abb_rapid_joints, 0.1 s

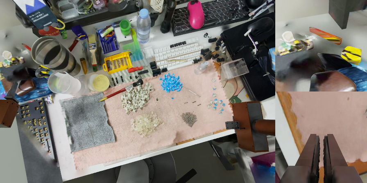R joints 104 -65 -99 -111 42 112 -58, 289 -400 27, 0 0 -100, 100 9 0, 2. L joints 107 106 -89 -115 20 29 -15, 421 465 129, 93 0 -36, -1 -100 -3, 84. Camera 322 -42 694, 14 2 -99, 1 -100 -2
T_ROB_R: MoveAbsJ [104.3,-65.2,-99.1,-111.2,42.0,112.1,-58.4], vmax, fine, tool0;
T_ROB_R: g_MoveTo 2.2;
T_ROB_L: MoveAbsJ [106.7,106.4,-88.8,-115.4,19.7,28.9,-15.1], vmax, fine, tool0;
T_ROB_L: g_MoveTo 84.0;

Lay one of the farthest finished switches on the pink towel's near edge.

T_ROB_R: MoveAbsJ [105.3,-65.8,-97.0,-112.6,42.2,115.4,-55.4], vmax, fine, tool0;
T_ROB_R: g_MoveTo 25.6;
T_ROB_L: MoveAbsJ [106.4,106.1,-88.9,-115.6,19.5,29.3,-15.2], vmax, fine, tool0;
T_ROB_L: g_MoveTo 83.8;
